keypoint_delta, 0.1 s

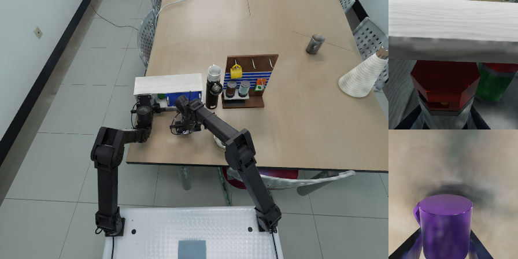R -56 884 504, -19 97 15, 96 15 22, 46. L -248 856 670, -5 22 97, 100 0 5, 44. Camera 921, -2 87 50, 100 2 0

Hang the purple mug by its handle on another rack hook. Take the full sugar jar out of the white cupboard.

R508463495507500508483498502 L504493459488498499511498500
